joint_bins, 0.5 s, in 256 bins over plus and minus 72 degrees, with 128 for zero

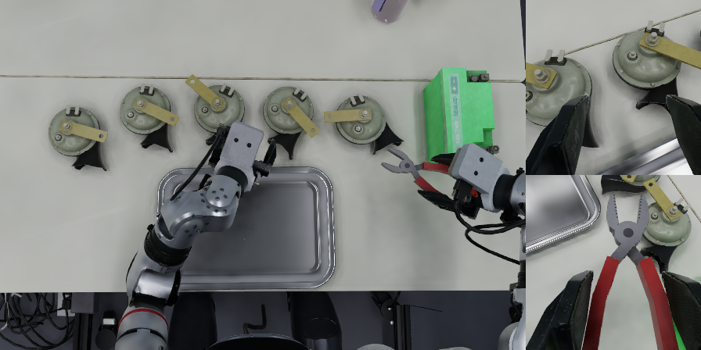R joints -51 -96 49 20 58 6 75, 280 -261 153, 33 66 -67, 89 -46 -1, 51. L joints -48 12 -15 -11 -64 75 47, 361 3 93, 75 -32 -58, -40 -92 -1, 59. Camera 150 0 915, 18 -1 -98, -2 -100 1

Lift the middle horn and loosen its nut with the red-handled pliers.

128 128 128 128 128 128 128 149 140 152 131 117 130 120 103 219
